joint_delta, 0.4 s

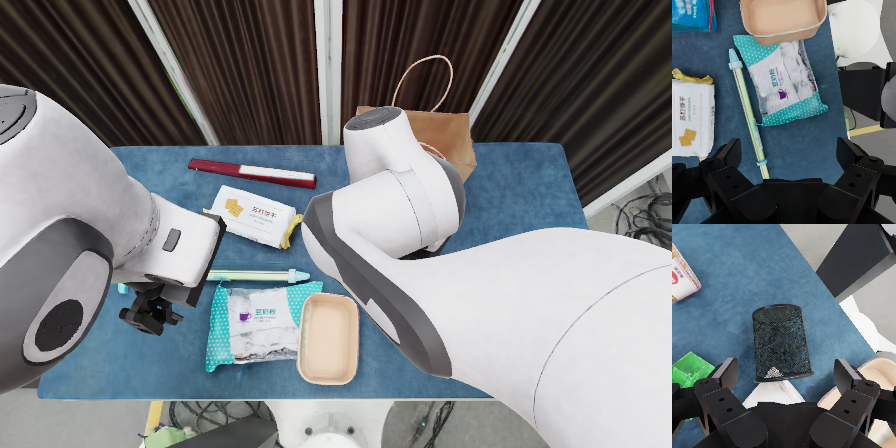R joints 23 16 5 -118 -9 108 101, 427 -61 148, -33 -32 -89, -89 42 18, 85. L joints -1 -39 0 -155 0 113 45, 326 250 295, -3 0 -100, -100 1 3, 85. Camera 248 25 776, 39 8 -92, 20 -98 0

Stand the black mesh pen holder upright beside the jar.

R513533502500455525492501
